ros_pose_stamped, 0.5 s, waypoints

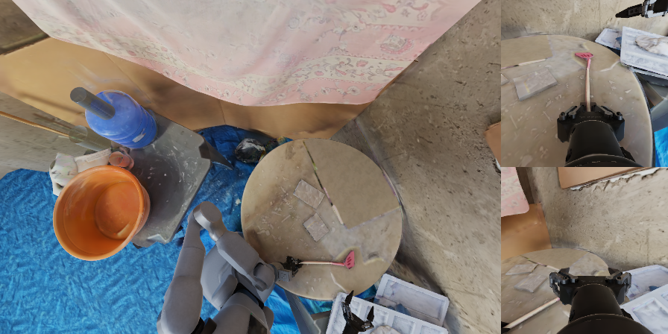R 378 -371 216, 96 4 -27, 3 -100 -5, 102. L 318 -132 63, 46 -56 -69, -77 -64 1, 12. Camera 385 260 1198, 13 11 -98, 63 -77 -1
right_pose: {position: {x: 0.3779, y: -0.3705, z: 0.2156}, orientation: {x: -0.798, y: 0.003, z: -0.602, w: 0.026}}
right_gripper: {position: 0.1018}
left_pose: {position: {x: 0.3177, y: -0.1316, z: 0.0629}, orientation: {x: 0.833, y: -0.387, z: 0.356, w: 0.173}}
left_gripper: {position: 0.0124}

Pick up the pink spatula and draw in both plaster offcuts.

right_pose: {position: {x: 0.3779, y: -0.3703, z: 0.2156}, orientation: {x: -0.798, y: 0.003, z: -0.602, w: 0.025}}
left_pose: {position: {x: 0.3181, y: -0.1307, z: 0.0603}, orientation: {x: 0.834, y: -0.388, z: 0.355, w: 0.171}}
left_gripper: {position: 0.0000}
